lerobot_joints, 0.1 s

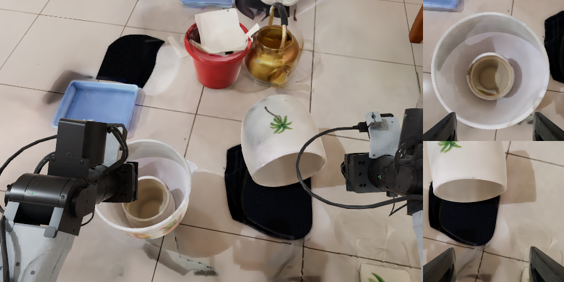R joints -13 70 79 -66 -7 -14, 288 -278 396, 55 0 -84, 3 -100 2, 58. L joints -9 69 78 -67 -2 -5, 283 190 394, 53 -6 -85, -7 -100 3, 59. Camera 6 20 968, 52 -2 -85, -3 -100 0
{"right_j1.pos": -13.5, "right_j2.pos": 69.9, "right_j3.pos": 78.7, "right_j4.pos": -66.4, "right_j5.pos": -7.2, "right_j6.pos": -13.8, "right_grip.pos": 60, "left_j1.pos": -9.0, "left_j2.pos": 68.9, "left_j3.pos": 77.9, "left_j4.pos": -67.1, "left_j5.pos": -1.5, "left_j6.pos": -4.9, "left_grip.pos": 60}

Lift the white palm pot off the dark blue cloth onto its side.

{"right_j1.pos": -14.4, "right_j2.pos": 66.7, "right_j3.pos": 71.1, "right_j4.pos": -58.7, "right_j5.pos": -9.0, "right_j6.pos": -15.6, "right_grip.pos": 59, "left_j1.pos": -18.1, "left_j2.pos": 66.0, "left_j3.pos": 71.7, "left_j4.pos": -59.7, "left_j5.pos": -9.3, "left_j6.pos": -16.0, "left_grip.pos": 59}
